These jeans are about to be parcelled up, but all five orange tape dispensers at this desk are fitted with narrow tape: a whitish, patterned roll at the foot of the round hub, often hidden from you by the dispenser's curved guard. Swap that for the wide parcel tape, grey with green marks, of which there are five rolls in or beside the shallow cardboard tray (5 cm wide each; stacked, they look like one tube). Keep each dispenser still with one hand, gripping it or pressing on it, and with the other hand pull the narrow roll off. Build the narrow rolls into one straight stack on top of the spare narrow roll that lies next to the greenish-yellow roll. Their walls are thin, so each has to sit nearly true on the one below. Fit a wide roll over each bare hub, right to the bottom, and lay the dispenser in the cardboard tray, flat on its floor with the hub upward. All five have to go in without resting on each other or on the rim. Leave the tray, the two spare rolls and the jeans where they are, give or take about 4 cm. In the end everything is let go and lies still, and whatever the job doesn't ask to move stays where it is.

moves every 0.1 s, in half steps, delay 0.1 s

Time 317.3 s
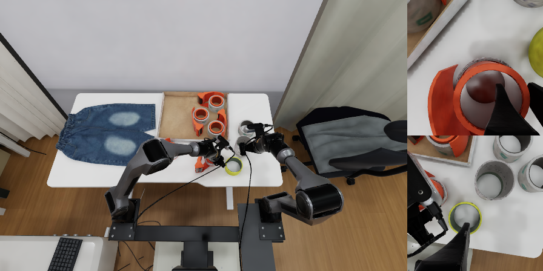C562 R556721351494595531599501516100 L519756352522596520568500427029

L499502497
L499500497
L500496500
L500480500
L501462498
L500444500502502494500
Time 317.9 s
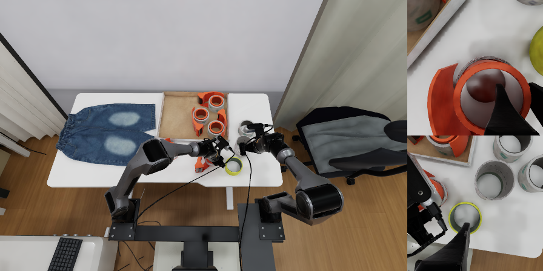C562 R556721351494595531599501516100 L518756352521596520567500426029

L501428503507504488500
L497432501514510473483
L491446501518514462483
R486504508498488499496 L478456496525516454491
R473508516495478496500 L469456491531518450500
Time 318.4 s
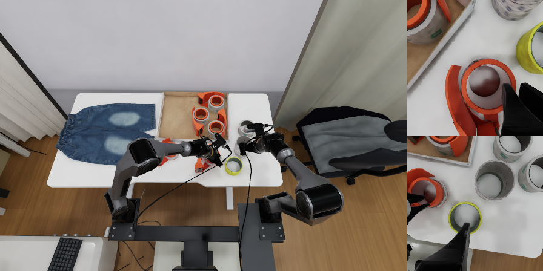C562 R556720351494595531599501516099 L516746351535590525562498421013

R439520527492454493500 L454456481534516448500
R410530535491436490500 L442456472535516451500
R383546534489418490500 L431464466534512459500
R364556533490410488500 L426470464530506464500
R358566522490408488500 L433482467523502472500
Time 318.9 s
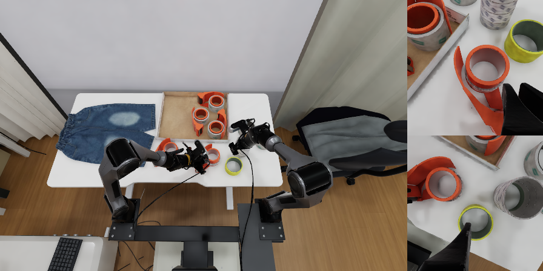C562 R541726356489597522586498551096 L503742345563570534551497414012

R355572513491408490500 L441492474518500481500
R374570501494422493500 L466508488511498487500
R391564494496434494500 L485522499507496492500
R422548491497452497500 L496530505504496495500
R445536493499466497500 L497530508
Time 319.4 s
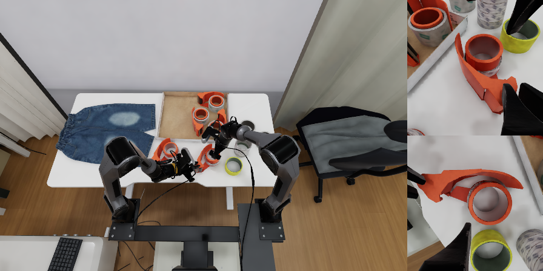C562 R517739358487599508546499589096 L495743339570560539549499413012

R467520497500480500500 L494524504
R481510499502490501500 L492520504
R489504500 L492512504
R491504501 L494508504
R492504499 L492508504
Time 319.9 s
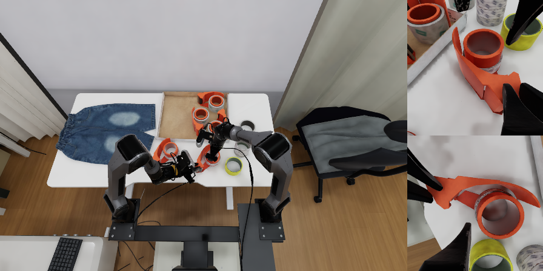C562 R513742357488599505536499593096 L495747339571558539548500413012

R492504499 L492508504
R494504500 L492508504
R496504499 L492508504
L492508504
L493508502
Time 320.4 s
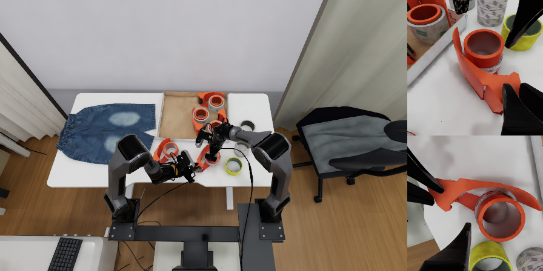C562 R512743357487599506535499594096 L495747339572557540549500413012

L493506502
L496506501
L496506501
L496506499
L496506499
L498504499
L498504499
L498504499
L498504499
L498504499
L498504499
L498504499
L498504499
hold
R504514499498506499500
R509530499497514501500
R509548499500512500500
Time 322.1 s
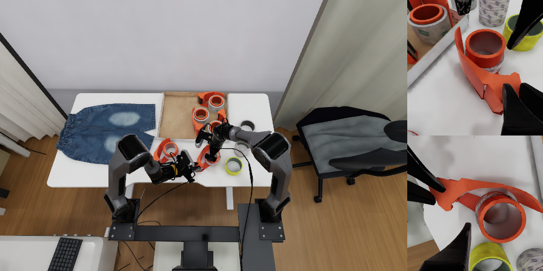C562 R511744357487599506535499593096 L495747340571557541550500413012

R507560498500510500500
R504560499
R504554501
R504542501
R504534501
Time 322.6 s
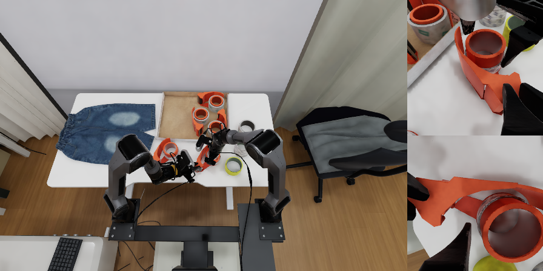C562 R512755357487599507540499592096 L495747340571557541550500413012

R504528501
R506524500
R506518500
R506518500
R504518499
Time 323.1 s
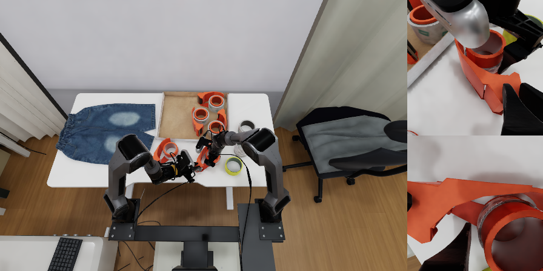C562 R512760357487599507540499592096 L495747340571557541550500413012

R505520498
R505516498
R507512498
R507506498
R507504498
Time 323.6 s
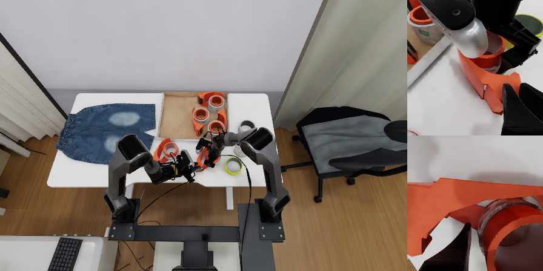C562 R511762357487599507540499592096 L495747340571557541550500413012

R507502498
R507502498
R504502499
hold
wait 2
R502500501500500500466
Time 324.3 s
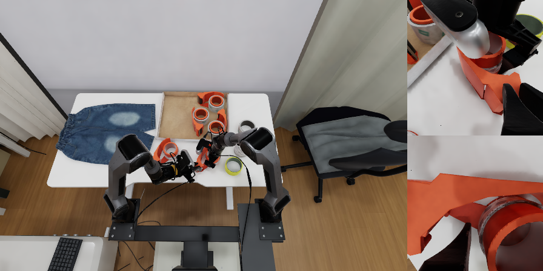C562 R512763357487599507540499592096 L495747340571557541550500413012

R500500500500500500466
R501500498498500499477
R499500497498500499477
R499500497500498500477
R499482497
R501466498
R501444498
R503430499
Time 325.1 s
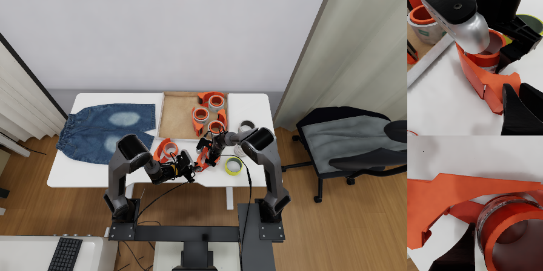C562 R512761357487599507540499592086 L495747340571557541550500413012

R502424501
R502422501
R501420503
R499418504
R506422513502512501490
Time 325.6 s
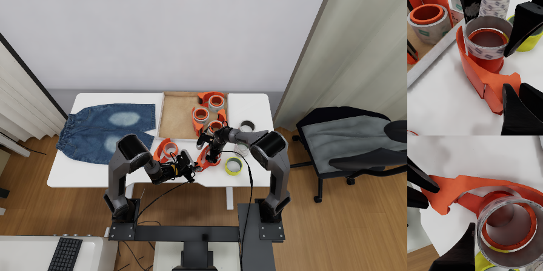C562 R513747356487599506540500592086 L495747340571557541550500413012

R513428522504522501490
R529432536505542504490
R544436548507556505490
R560440556506574507490
R572444558506584507490
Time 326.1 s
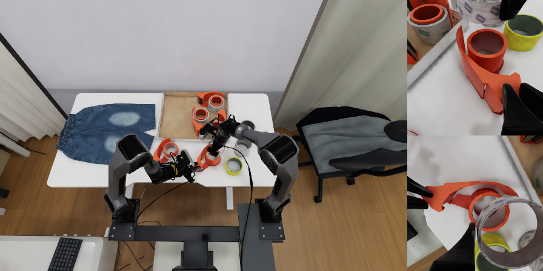C562 R517735361487599510560500580086 L495747340571557541550500413012

R584454550504592506490
R591462542502594505490
R596476529499592502490
R601488514496590501490
R594500500494580498490
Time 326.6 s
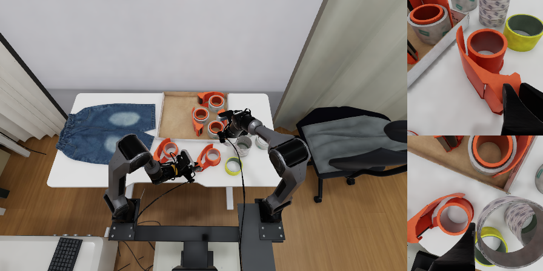C562 R533729369493598517595501530086 L495747340571557541550500413012

R584506492492572497490
R567516492495554496490
R555524495497542497490
R539522499499524497490
R526520505503514499490
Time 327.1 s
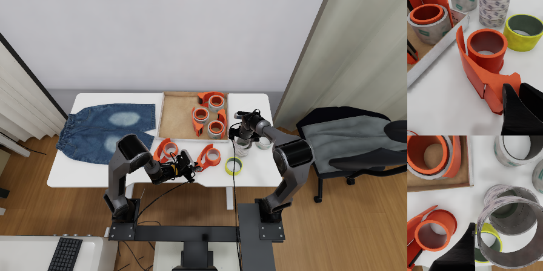C562 R548732368502599513599500488086 L495747340571557541550500413012

R518516509503508499490
R514512509503506499490
R510506508
R509502505
R507500505
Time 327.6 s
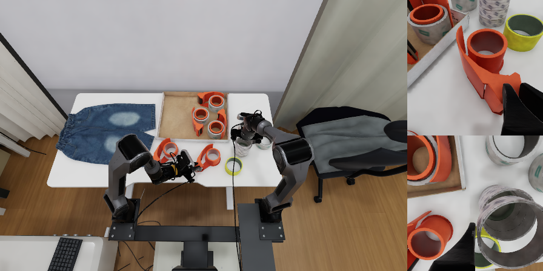C562 R550735368502599513599500484086 L495747340571557541550500413012

R507500505
R506500507
R506500507
R505500504
hold
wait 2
